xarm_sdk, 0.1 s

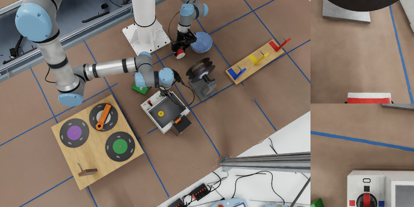R 439 -119 88, 0 0 -100, 99 16 0, 13. L 248 123 52, 36 -28 -89, -7 -96 28, 61. Camera 787 -377 1445, -22 13 -97, 50 86 0
right.set_servo_cartesian([439.1, -119.0, 87.9, -179.8, -0.3, 99.0])
right.set_gripper_position(127)
left.set_servo_cartesian([247.9, 122.9, 51.9, 162.7, -21.4, 2.0])
left.set_gripper_position(590)

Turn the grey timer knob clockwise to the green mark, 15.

right.set_servo_cartesian([438.7, -119.9, 87.3, -179.8, -0.2, 99.1])
right.set_gripper_position(132)
left.set_servo_cartesian([250.1, 124.0, 32.6, 162.8, -21.3, 1.9])
left.set_gripper_position(207)
